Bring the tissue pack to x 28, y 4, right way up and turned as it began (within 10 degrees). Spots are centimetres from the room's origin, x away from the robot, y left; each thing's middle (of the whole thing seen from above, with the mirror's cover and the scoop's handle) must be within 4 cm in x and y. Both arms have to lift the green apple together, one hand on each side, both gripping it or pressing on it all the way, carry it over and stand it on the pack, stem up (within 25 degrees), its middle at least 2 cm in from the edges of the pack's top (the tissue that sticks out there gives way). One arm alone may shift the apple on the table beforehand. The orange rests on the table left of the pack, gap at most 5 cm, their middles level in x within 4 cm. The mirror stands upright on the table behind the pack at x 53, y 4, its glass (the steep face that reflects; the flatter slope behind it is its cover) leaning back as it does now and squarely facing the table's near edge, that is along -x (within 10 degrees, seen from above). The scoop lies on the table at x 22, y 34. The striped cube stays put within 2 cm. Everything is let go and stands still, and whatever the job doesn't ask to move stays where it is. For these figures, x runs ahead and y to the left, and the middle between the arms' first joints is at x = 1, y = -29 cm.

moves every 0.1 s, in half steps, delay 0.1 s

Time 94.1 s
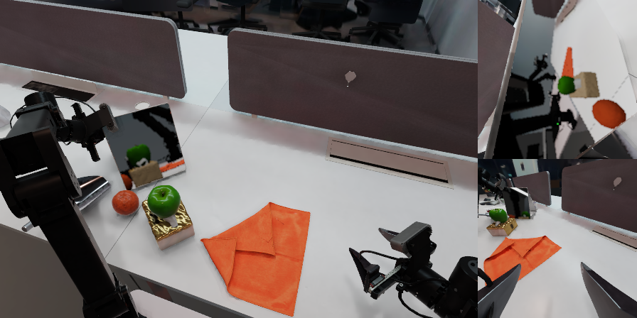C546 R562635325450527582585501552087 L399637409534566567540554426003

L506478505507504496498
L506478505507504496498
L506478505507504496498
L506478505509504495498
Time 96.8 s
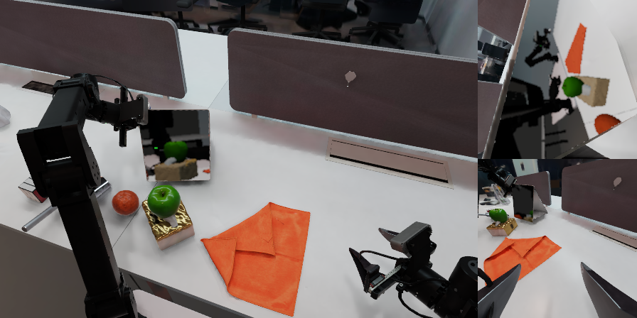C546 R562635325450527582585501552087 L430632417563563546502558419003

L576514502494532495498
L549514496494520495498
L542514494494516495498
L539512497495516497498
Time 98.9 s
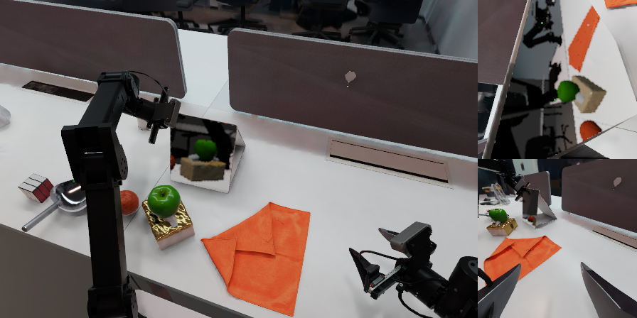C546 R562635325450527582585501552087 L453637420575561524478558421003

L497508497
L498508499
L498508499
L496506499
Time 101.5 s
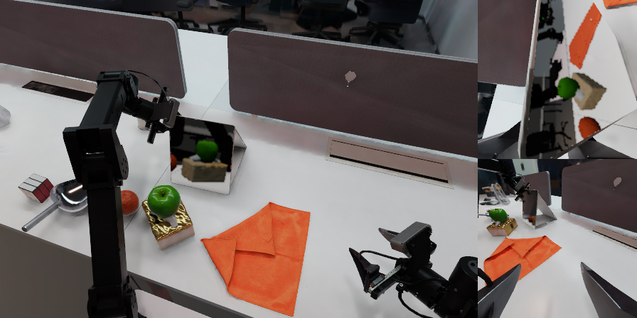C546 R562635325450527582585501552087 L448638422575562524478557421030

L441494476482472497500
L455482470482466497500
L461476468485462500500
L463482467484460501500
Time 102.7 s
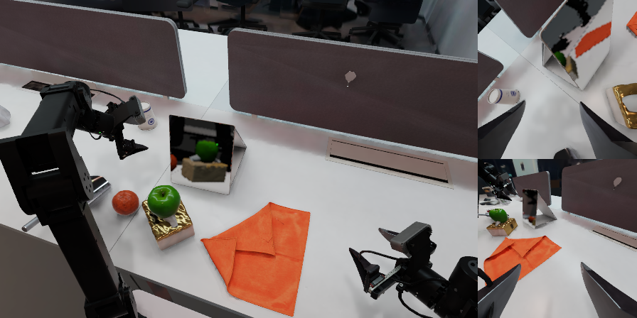C546 R562635325450527582585501552087 L425631399553572546542525413087

L451484450484458501500
L451484448484456501500
L452486446481456499500
L452488444481458499500
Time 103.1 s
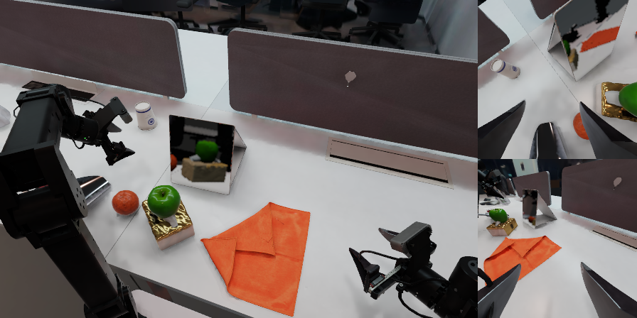C546 R562635325450527582585501552087 L418628390542576550561517423087

L451488442479458500500
L453488441479458498500
L455488441480460498500
L472494463485474498500
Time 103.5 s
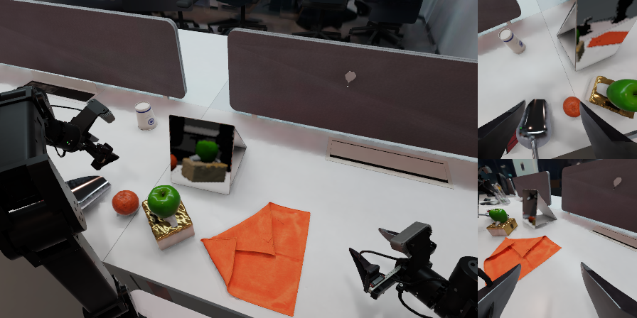C546 R562635325450527582585501552087 L409625379530581551580508440087

L473494466487478500500
L473492466487476500500
L468490464487474500500
L480494477492484500500
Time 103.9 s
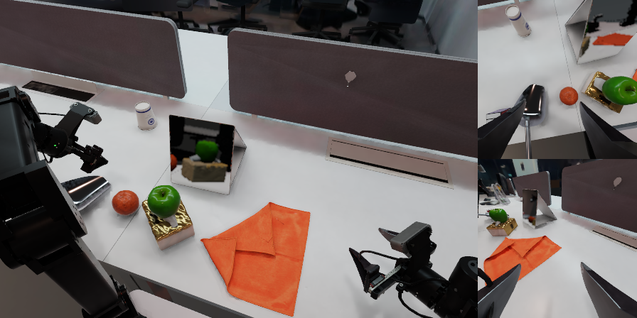C546 R562635325450527582585501552087 L404623372524584548589501454087

L483496480492486500500
L483494480492486502500
L482494481492486502500
L483494484492490502500
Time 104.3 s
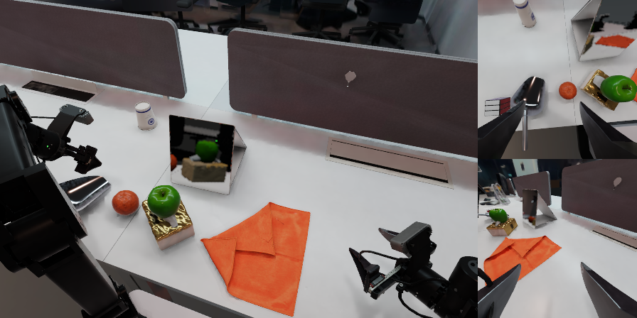C546 R562635325450527582585501552087 L402622368521586547592499461087

L485496486494490502500
L485498486494490502500
L485500486494490502500
L488498487494492502500
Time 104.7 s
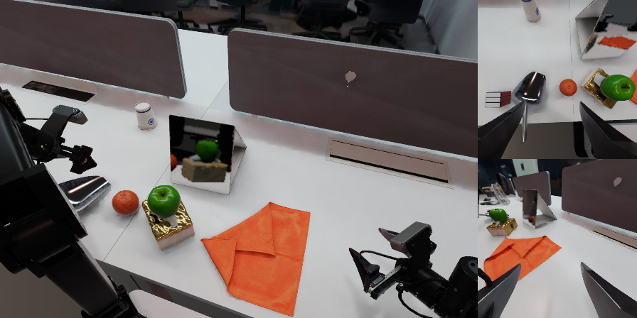C546 R562635325450527582585501552087 L400621367519587545594497466087

L491498492495494504500
L493498496
L495498497
L495498497
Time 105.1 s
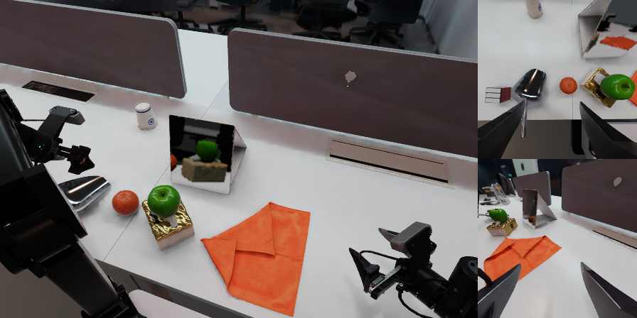C546 R562635325450527582585501552087 L399621365518588545595497468087

L495500497
L495500497
L496500499
hold
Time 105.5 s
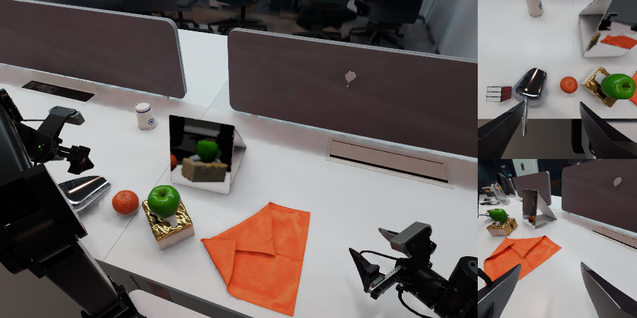C546 R562635325450527582585501552087 L399621365517588544595497468087

hold
hold
hold
hold
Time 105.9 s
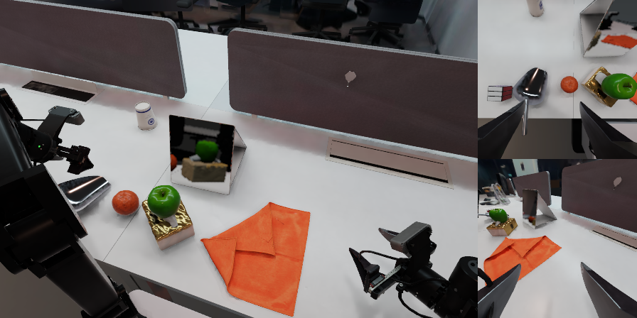C546 R562635325450527582585501552087 L399621365517588544595498469087

hold
hold
hold
hold
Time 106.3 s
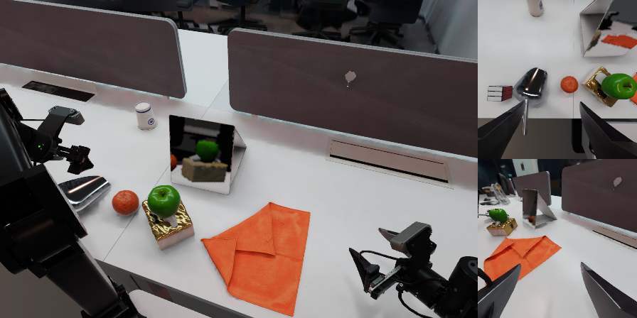C546 R562635325450527582585501552087 L399621365517588544595498469087

hold
hold
hold
hold
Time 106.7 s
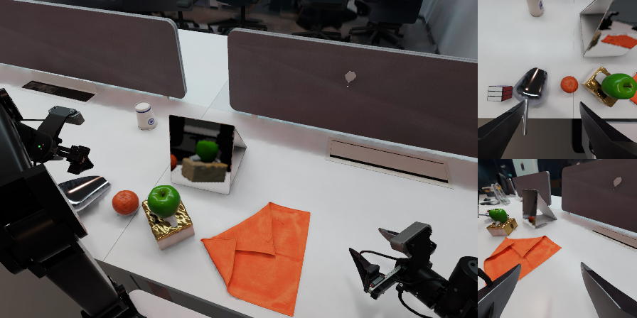C546 R562635325450527582585501552087 L399621365517588544595498469087

hold
hold
hold
hold
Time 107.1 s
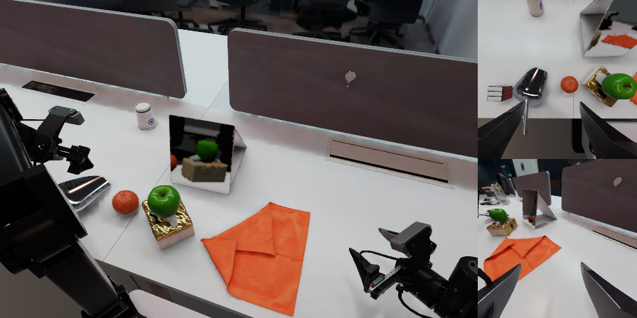C546 R562635325450527582585501552087 L399621365517588544595498469087

done
